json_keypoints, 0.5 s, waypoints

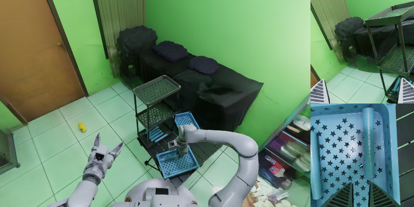R 426 -112 73, 0 0 -100, 96 29 0, 26. L 290 291 486, 94 -1 -34, -11 -96 -27, 119. Camera -125 59 1187, 70 2 -72, 5 -100 2
{"right": {"points": [425.8, -111.7, 193.2, 404.1, -118.3, 73.1, 448.4, -105.1, 73.3]}, "left": {"points": [177.5, 291.5, 526.3, 283.1, 224.2, 466.7, 297.8, 357.0, 504.6]}}

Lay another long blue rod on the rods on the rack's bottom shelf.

{"right": {"points": [440.9, -99.8, 196.2, 417.7, -104.7, 76.2, 464.3, -94.3, 76.2]}}
